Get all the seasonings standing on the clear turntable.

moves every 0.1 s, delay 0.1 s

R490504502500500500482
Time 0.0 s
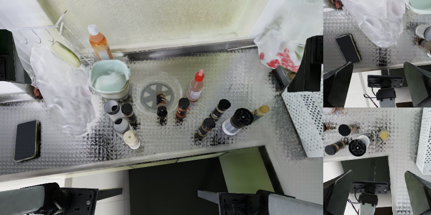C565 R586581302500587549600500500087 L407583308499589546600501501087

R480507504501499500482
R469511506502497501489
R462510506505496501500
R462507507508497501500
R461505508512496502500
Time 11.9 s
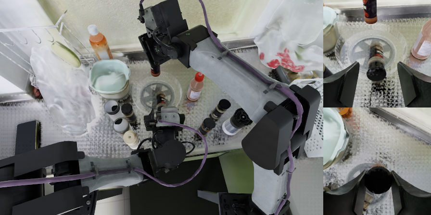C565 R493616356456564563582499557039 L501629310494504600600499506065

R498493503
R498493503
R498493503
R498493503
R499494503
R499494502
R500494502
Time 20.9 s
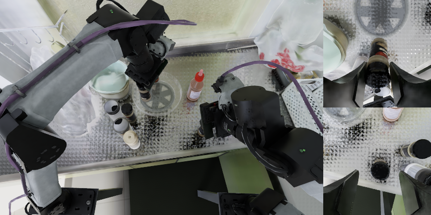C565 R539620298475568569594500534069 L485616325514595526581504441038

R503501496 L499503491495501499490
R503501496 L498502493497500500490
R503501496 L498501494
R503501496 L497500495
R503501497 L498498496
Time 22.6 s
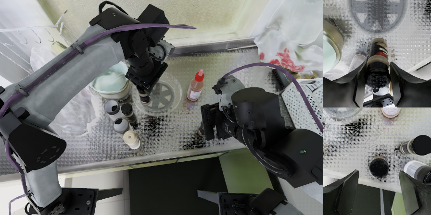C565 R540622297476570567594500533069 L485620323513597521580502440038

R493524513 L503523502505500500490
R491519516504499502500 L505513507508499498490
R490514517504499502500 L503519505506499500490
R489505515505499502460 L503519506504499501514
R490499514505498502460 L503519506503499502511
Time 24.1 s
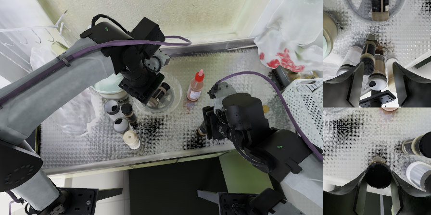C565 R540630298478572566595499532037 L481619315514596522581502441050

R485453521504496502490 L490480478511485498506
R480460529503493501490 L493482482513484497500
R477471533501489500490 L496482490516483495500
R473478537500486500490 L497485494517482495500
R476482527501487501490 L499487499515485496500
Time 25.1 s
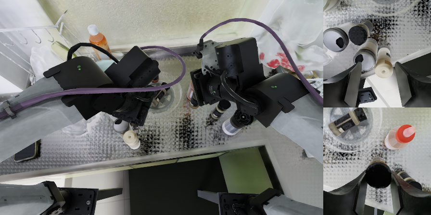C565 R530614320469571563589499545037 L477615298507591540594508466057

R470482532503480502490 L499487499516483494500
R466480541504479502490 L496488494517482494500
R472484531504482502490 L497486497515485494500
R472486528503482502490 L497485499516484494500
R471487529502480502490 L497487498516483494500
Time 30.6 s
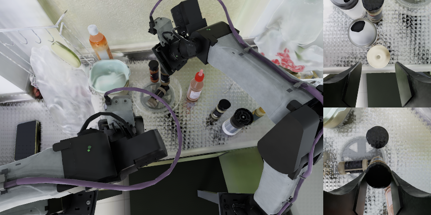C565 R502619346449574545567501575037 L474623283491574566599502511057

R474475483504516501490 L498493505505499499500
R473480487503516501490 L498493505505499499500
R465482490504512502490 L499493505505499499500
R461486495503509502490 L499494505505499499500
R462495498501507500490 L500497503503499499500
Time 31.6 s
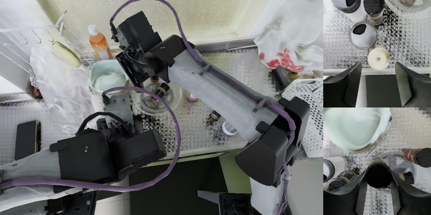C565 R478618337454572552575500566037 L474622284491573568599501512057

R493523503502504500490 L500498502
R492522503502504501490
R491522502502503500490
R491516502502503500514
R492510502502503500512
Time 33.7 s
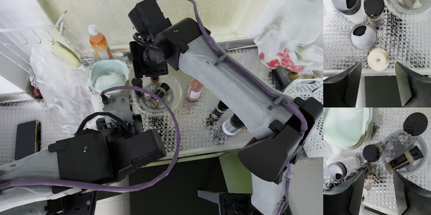C565 R487613334465580548593524528048 L474621285491572569599500513057

R520518489477523501500
R520517489477522502500
R519516488477522502500
R517516489477522502500
R516516489476522502500
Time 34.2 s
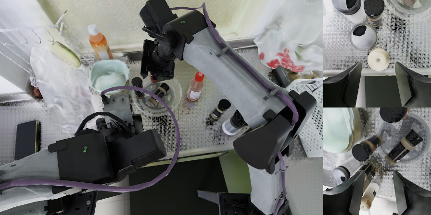C565 R492616334470587538594533498048 L474621285491572569599500513057

R516517488476522501500
R517518487476522501500
R517519486475522501500
R516521487475522502500
R515523488475522502500
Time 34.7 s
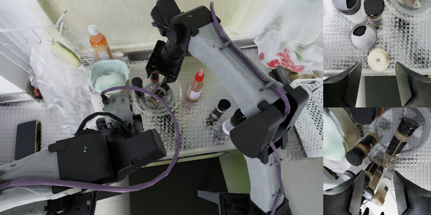C565 R496620334472592526588536469048 L474621285491572569599500513057

R511526488480517500500
R507527487484512499500
R505529486486508497500
R503524489490506498500
R502520493493505498500
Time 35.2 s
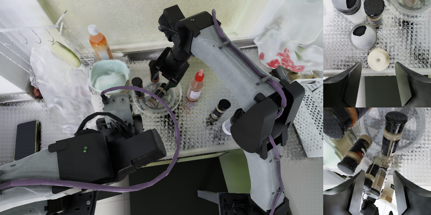C565 R498626333472594517581533451048 L474621285491572569599500513057

R502520493493504498500
R502517494494504498500
R502517494494503498500
R503517493493503498500
R504514493493503497500
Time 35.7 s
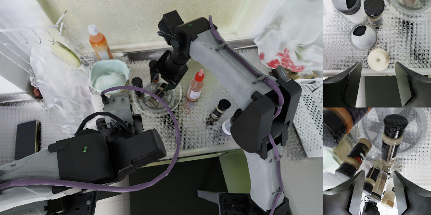C565 R497629334471594516579533449048 L474621285491572569599500513057

R504514492493503497500
R505514492493503497500
R505513492493502497500
R505514492493502497500
R505513491493502497500
R506513492493502496500
R506514492493502496500
R506514492494502496500
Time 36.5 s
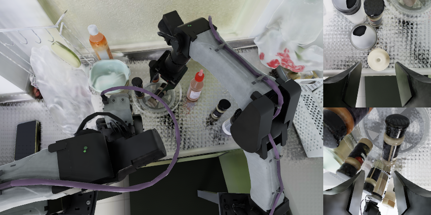C565 R497629334471594516579533448048 L474621285491572569599500513057

R506512492494502496500
R506512492494502496500
R506512491494502496500
R506512491494502496500
R506512492494502496500
R506512491494502496500
R506512491494502496500
R506512491494502496500
R506512491494502496500
R506512491494502496500
R506511492494502497500
R505509493495502497500
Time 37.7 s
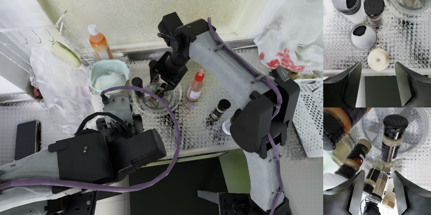C565 R497631334471595515579532447048 L474621285491572569599500513057

R504507494496501497500
R504506495496501498500
R504506495497501498500
R504505495497501498500
R504505496497500498500
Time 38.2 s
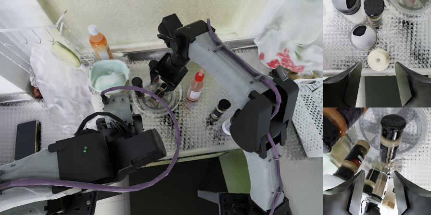C565 R497632333472595514578531446048 L474621285491572569599500513057

R503502497
R503502497
R501513497498501498500
R500524497497501498500
R498537498497502498500
R493543502
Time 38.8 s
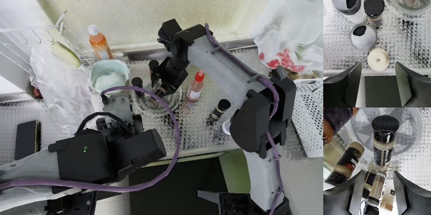C565 R498636331474596511578528444048 L474621285491572569599500513057

R493532504
R493524507
R492517507
R494512505
R496510502
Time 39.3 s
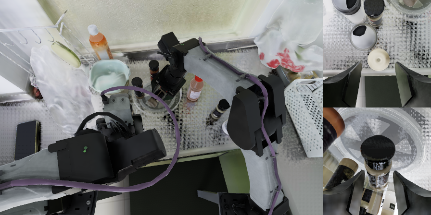C565 R497647333474596511577528443048 L474621285491572569599500513057

R497506500
R497504500
R497504499499500499471
R498504499499500499471
R497504499499500499481
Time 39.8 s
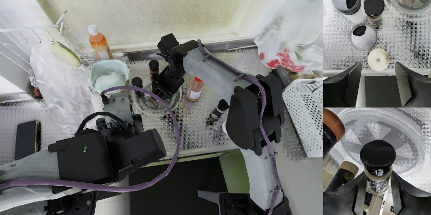C565 R497648333473596511577528443039 L474621285491572569599500513057

R497504498500499499481
R498493498500499499481
R500482497
R501464497503498499490
R501447497506496499490
R501446497513493499490
R501447497519489499490
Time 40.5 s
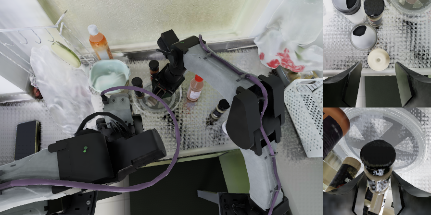C565 R497644334474596512577528443039 L474621285491572569599500513057

R500450496524486499490
R497454499528484499490
R493458504531484501490
R492461509532484501490
R491460512533484502490
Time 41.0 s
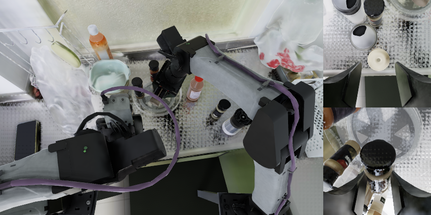C565 R499636329475593525585534460039 L474621285491572569599500513057

R490457515535484502490
R489455516535484503490
R488453516536484503490
R487451517537484504490
R487451516537485504490
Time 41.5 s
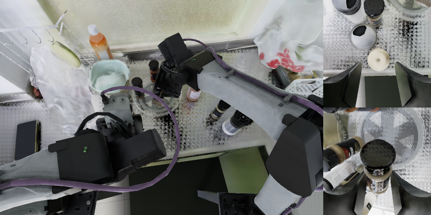C565 R499633329469584544591540487039 L474621285491572569599500513057

R486449517537485504490
R485446517537485504490
R485445517538485505490
R485444516538485505490
R485442516539485505490
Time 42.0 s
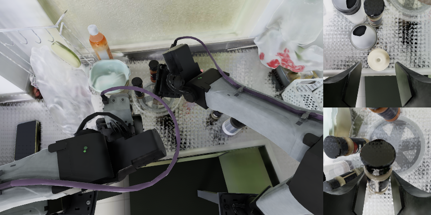C565 R498631329460570559591539514039 L474621285491572569599500513057

R484440516539485506490
R483438515539485506490
R483436514539485507490
R482435513540484507490
R481434510540483508490
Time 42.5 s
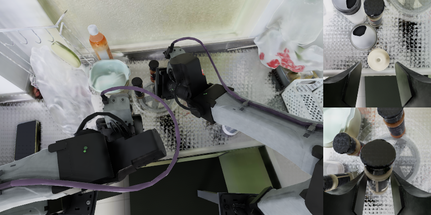C565 R498628331451553569587530539039 L474621285491572569599500513057

R481432509540483508490
R481429508540483508490
R481424508540483509490
R485427508534487509490
R485426506534487509490
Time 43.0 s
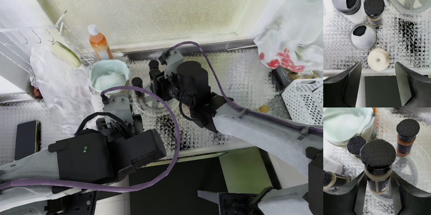C565 R494623332437534570577516561039 L474621285491572569599500513057

R488435505529490509490
R490445504526493508490
R492452504522495508490
R493458505520496508490
R492461505518496508490
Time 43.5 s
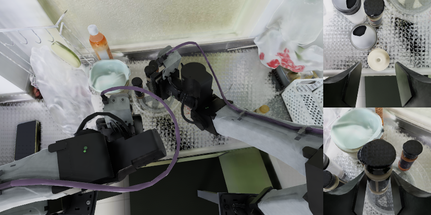C565 R491618333430522568571507570039 L474621285491572569599500513057

R493463505516497507490
R494465505515498506490
R495468505513499506490
R495470505512499505490
R495470504512499505490
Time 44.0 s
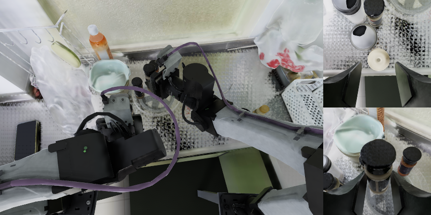C565 R490616333428517568569505572039 L474621285491572569599500513057

R496471504511499505490
R496471504511499505490
R496471504511499505490
R495471504511499505490
R495471504511499505490
R496471504511499505490
R496471504511499505490
R495471504511499505490
R495471504511499505490
R495471504511499505490
R495471504511499505490
R496471504511499505490
R496472504511499505490
R497475504509499505490
R497478503508499505490
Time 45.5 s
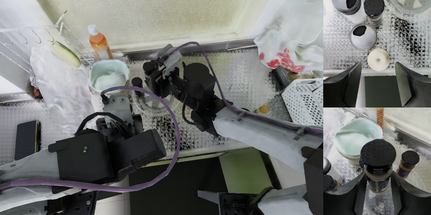C565 R490614334428514568569502572039 L474621285491572569599500513057

R497479502507499504490
R497481502506499504490
R497482502506499503490
R497482502506499503490
R498482502506500504490
R498494500506501504490
R498507499505503505490
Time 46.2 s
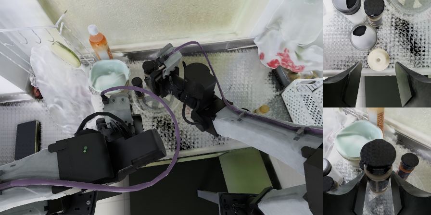C565 R490613334428512568569502573039 L474621285491572569599500513057

R498522501505504504490 L500507501
R496530503504505504490 L500514503
R494528504505505505490 L501519504
R494518504507504507490 L504526506501501499500
R494510505508504508490 L505532509
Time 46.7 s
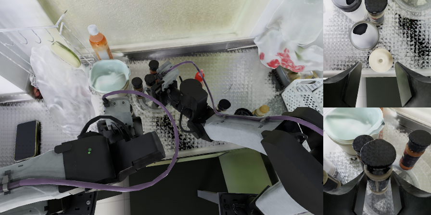C565 R490631333430516569570502571039 L473625284491572569599501513057

R495502505508503508490 L505531509
R495497505508502508490 L507526509
R495490504507502507514 L508517508501500499472
R496488503506502506510 L506511506501500500472
R497487501504502505508 L504507505500500500482
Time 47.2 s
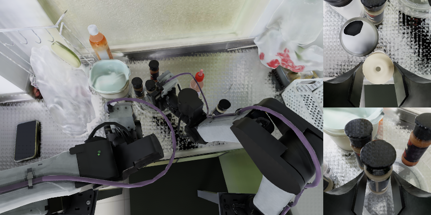C565 R490638334430511571571501570044 L473634286492571570599499512045

R498491500503502504500 L503507504500500501486
R505491492501502503500 L501497503500500501486
R512488485 L501486503500500501486
R523483479500502502509 L501471503
R528468479502502503509 L501456504
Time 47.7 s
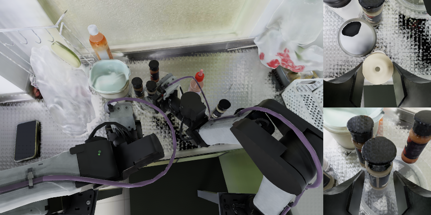C565 R492639331430511571571501570050 L474633286493571570599498512044

R531461481503503504506 L500449503
R535466484500504502500 L495449501
R540477487496505499500 L491451499499500504490
R543486487493505497500 L490451498498500505490
R530495490493503497500 L490465498498500505490
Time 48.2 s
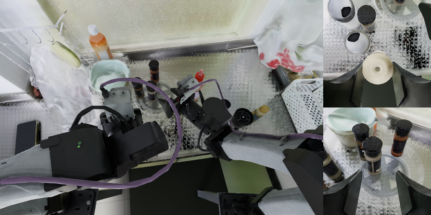C565 R505626323433507574574500567057 L477614287495570571599495512044

R530500489490504496500 L490467499498500505490
R533502488487505494500 L489467498498500506490
R543498486485508493500 L492458500498500505490
R533498488488506495500 L494470501498500505490
R533504487486506494500 L497481512498502506490
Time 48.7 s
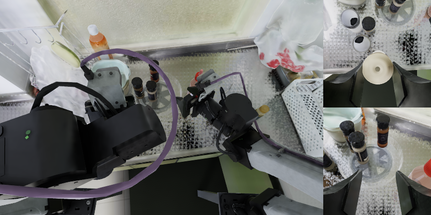C565 R518619321440514579579502561057 L476597287497569572599492512044

R536509487484506493500 L501489522497504508490
R544503487484508493500 L509485532498506506490
R531496490489506495500 L511488524498507504490
R529493490489505495500 L515491525498511503490
R533494490488505494500 L520494529498515501490
